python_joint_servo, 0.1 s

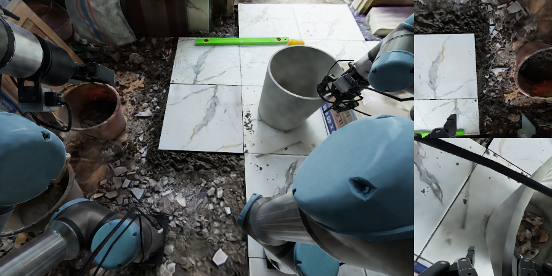R joints 55 -87 106 -104 -82 25, 487 -388 215, 3 15 -99, 86 50 11, 48. L joints 72 -127 113 -104 -82 -16, 374 317 431, 49 -1 -87, 0 100 -1, 87. Camera 68 9 770, 43 5 -90, 6 -100 -2
right.servo_j([0.964, -1.525, 1.842, -1.822, -1.426, 0.431])
right.gripper.move(0.048)
left.servo_j([1.252, -2.220, 1.967, -1.817, -1.427, -0.280])
left.gripper.move(0.087)

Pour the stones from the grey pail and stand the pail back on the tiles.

right.servo_j([0.963, -1.527, 1.836, -1.815, -1.426, 0.429])
right.gripper.move(0.044)
